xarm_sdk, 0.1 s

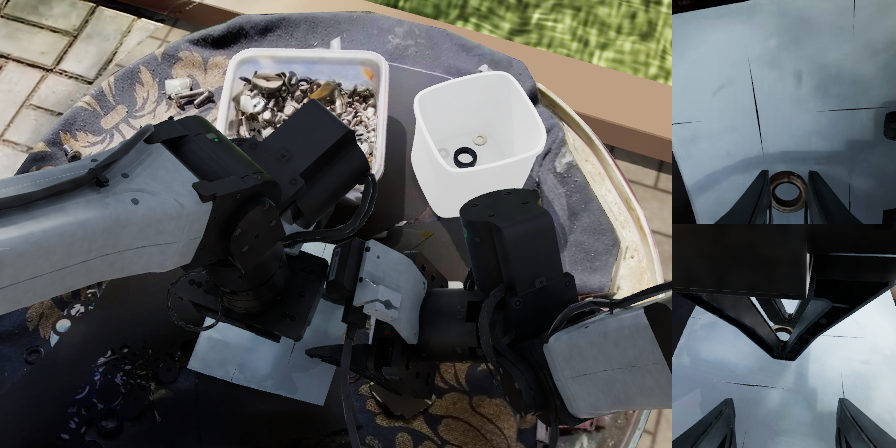R 320 -15 17, 14 88 -45, 99 -11 10, 49. L 328 39 20, 16 -2 -99, -29 -96 -3, 19. Camera 14 -54 699, 51 5 -86, 8 -100 -1
right.set_servo_cartesian([319.7, -14.9, 16.9, 167.6, -62.7, 94.7])
right.set_gripper_position(427)
left.set_servo_cartesian([327.9, 39.2, 19.7, -178.3, -8.9, -17.0])
left.set_gripper_position(162)

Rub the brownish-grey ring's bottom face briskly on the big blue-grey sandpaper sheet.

right.set_servo_cartesian([311.5, -21.3, -11.5, 173.8, -58.6, 88.0])
right.set_gripper_position(432)
left.set_servo_cartesian([334.6, 64.7, 18.0, -177.9, -7.3, -13.8])
left.set_gripper_position(115)
